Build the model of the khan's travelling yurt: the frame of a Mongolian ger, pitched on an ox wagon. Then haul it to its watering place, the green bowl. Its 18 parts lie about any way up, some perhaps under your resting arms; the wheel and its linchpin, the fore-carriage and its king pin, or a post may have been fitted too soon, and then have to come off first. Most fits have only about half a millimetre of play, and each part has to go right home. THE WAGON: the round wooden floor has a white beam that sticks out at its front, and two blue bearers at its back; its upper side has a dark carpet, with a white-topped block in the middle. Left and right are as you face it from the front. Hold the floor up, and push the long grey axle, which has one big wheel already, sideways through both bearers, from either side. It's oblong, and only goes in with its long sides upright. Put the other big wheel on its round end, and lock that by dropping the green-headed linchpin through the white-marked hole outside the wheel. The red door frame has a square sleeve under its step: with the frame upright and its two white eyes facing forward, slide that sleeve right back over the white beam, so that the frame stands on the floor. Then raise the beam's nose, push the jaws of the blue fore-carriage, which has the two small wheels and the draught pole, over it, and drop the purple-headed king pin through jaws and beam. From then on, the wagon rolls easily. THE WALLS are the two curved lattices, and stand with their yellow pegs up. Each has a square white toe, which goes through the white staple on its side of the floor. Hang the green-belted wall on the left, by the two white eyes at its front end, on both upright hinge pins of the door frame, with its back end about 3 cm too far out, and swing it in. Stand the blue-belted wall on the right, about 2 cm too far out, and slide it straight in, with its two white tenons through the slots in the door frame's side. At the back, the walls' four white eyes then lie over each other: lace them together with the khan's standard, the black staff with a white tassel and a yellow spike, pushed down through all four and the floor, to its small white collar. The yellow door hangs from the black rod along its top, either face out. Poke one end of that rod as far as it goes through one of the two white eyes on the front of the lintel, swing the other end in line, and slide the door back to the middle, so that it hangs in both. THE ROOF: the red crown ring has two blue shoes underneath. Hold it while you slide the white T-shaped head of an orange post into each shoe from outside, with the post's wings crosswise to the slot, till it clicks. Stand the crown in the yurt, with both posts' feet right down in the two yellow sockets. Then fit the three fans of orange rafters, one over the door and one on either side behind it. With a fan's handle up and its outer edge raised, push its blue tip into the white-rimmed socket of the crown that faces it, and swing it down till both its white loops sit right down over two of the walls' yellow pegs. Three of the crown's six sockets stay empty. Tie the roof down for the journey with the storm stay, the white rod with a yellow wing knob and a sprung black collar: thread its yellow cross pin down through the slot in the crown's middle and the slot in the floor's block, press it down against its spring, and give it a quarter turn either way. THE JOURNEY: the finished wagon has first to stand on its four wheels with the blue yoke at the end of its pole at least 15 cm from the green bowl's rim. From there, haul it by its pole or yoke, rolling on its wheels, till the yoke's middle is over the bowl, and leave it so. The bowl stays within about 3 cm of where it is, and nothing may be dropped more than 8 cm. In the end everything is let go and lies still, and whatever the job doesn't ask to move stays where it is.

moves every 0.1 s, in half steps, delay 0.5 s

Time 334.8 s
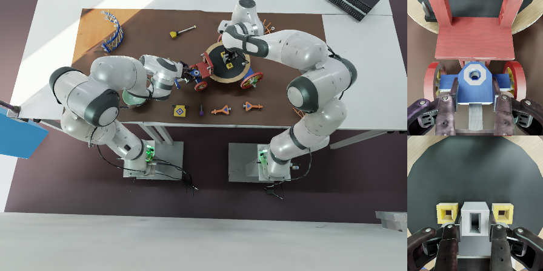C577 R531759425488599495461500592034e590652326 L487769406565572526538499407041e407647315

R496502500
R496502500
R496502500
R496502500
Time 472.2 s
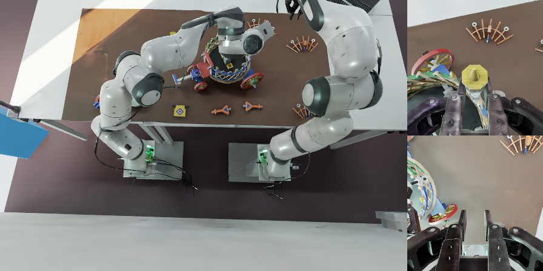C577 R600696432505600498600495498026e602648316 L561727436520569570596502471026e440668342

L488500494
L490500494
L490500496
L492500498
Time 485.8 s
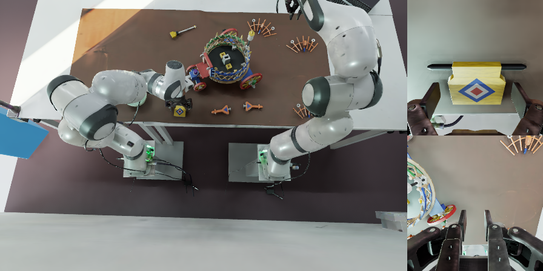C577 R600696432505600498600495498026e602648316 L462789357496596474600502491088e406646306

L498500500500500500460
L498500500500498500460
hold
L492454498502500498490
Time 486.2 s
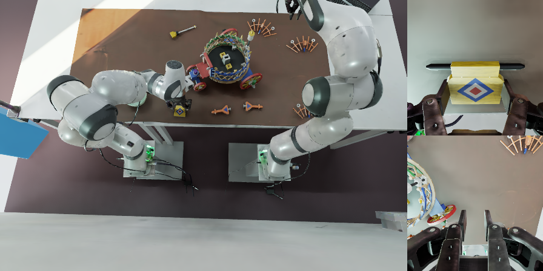C577 R600696432505600498600495498026e602648316 L463789357496596474600501491066e406646306

L486408496506502496490
L472366489512506492490
L460336485518510490490
L452326491526516485490
L446332493532518483490
L456350515538520481490
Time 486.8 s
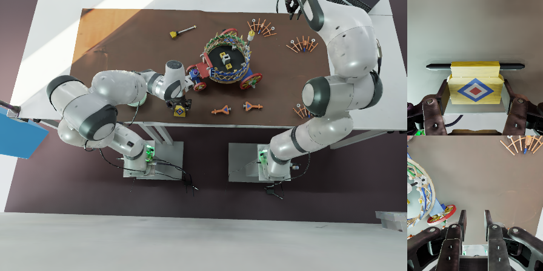C577 R600696432505600498600495498026e602648316 L463787357497596474600501491066e404647302

L467366535542522481490
L491388566542524483490
L508406586540524485490
L524430597536520489490
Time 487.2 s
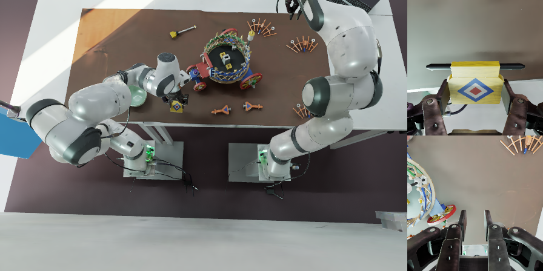C577 R600696432505600498600495498026e602648316 L460765357502598482599495485066e392650283

L532446601530516491490
L536456599524514494490
L528468579516510498490
L532474581514510500490
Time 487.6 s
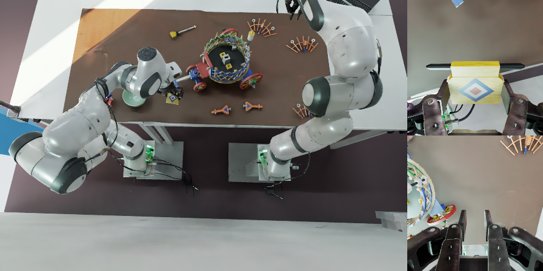C577 R600696432505600498600495498026e602648316 L460746364515599502595486472066e381658267

L536474587514510500490
L544472597516512498490
L534476583512508500490
L538478585512508500490
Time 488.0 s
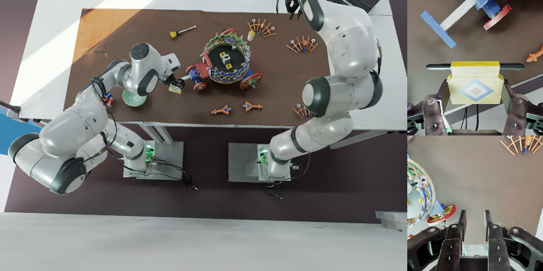C577 R600696432505600498600495498026e602648316 L465739376524596515591483462066e382657269

L542476589512508500490
L548472599516510498490
L538478583512508500490
L540480585512508498490
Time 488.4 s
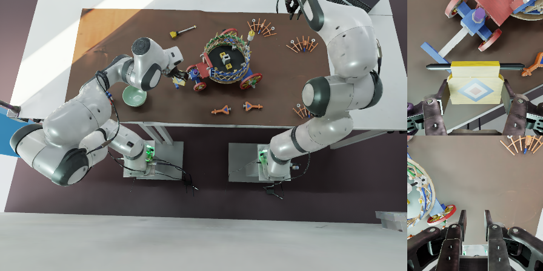C577 R600696432505600498600495498026e602648316 L471737386529594521589482457066e385653276

L544478589512510498490
L550474597514510496490
L544478581510508496490
L548480583510510496490
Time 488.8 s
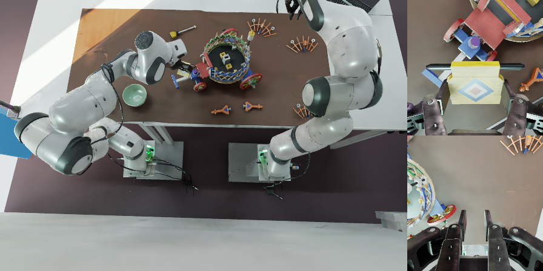C577 R600696432505600498600495498026e602648316 L477734396532591526587483453066e390650283

L554480585512510494490
L562476593514512492490
L552480577510510494490
L554480581510510492490
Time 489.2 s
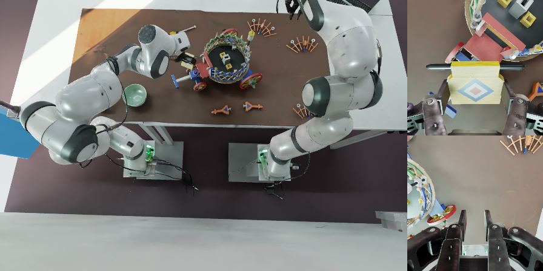C577 R600696432505600498600495498026e602648316 L482732406535588531584484449066e394648291

L558478585512510492490
L562474595514512490490
L552478579510510492490
L556480581514510492490
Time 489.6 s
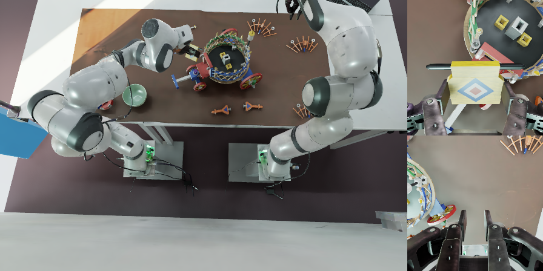C577 R600696432505600498600495498026e602648316 L487729415539585535582485444066e397647298

L558478587516512490490
L564474593520514488490
L566476593526518485490
L566478593532522481490
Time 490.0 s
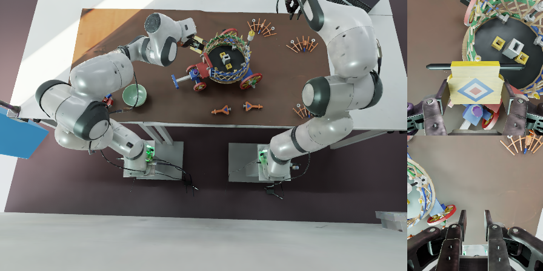C577 R600696432505600498600495498026e602648316 L493727425544581538578485440066e402646306

L551490561534522483490
L533498537528518487490
L520502512526516489490
L514496502522514490490
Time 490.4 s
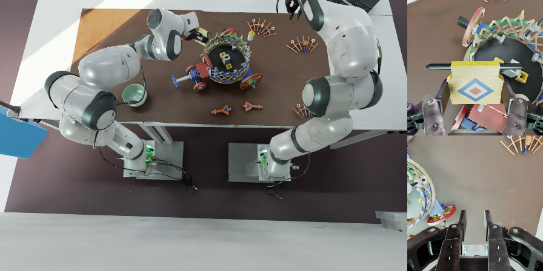C577 R600696432505600498600495498026e602648316 L499724435552574542574486434066e406647314

L500500480522514488490
L491506460522514488490
L483508446522514488490
L473510427518514490490
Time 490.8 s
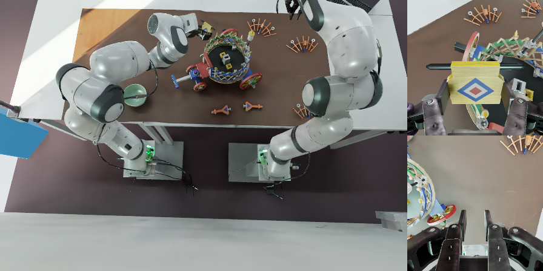C577 R600696432505600498600495498026e602648316 L504726440562563547566490426066e410648319

L468508415516514488490
L468504411514514488490
L473496425512512488490
L475492435510512488490
